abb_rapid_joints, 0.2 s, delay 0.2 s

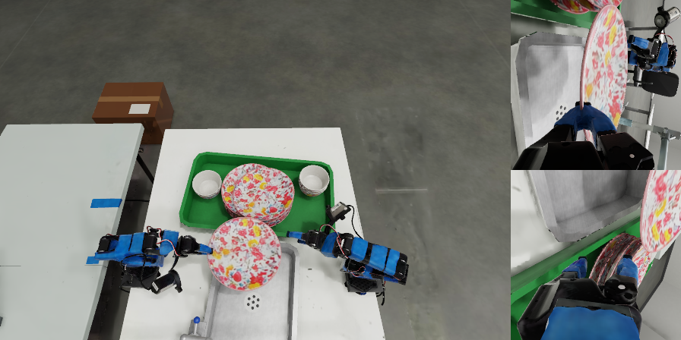R joints 24 -69 69 43 12, 71 -140 118, 27 68 -68, 10 69 72, 44. L joints -4 -68 60 36 1, 10 112 166, 5 -88 -47, -1 -47 88, 2. Camera -199 -33 934, 53 4 -85, 5 -100 -1
T_ROB_R: MoveAbsJ [24.4,-68.6,68.8,43.5,12.4], vmax, fine, tool0;
T_ROB_R: g_MoveTo 44.1;
T_ROB_L: MoveAbsJ [-4.1,-67.9,60.5,36.4,1.3], vmax, fine, tool0;
T_ROB_L: g_MoveTo 1.8;

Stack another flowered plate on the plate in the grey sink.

T_ROB_R: MoveAbsJ [32.1,-56.3,61.1,34.3,8.8], vmax, fine, tool0;
T_ROB_R: g_MoveTo 29.6;
T_ROB_L: MoveAbsJ [8.4,-56.8,62.5,27.0,0.6], vmax, fine, tool0;
T_ROB_L: g_MoveTo 0.0;
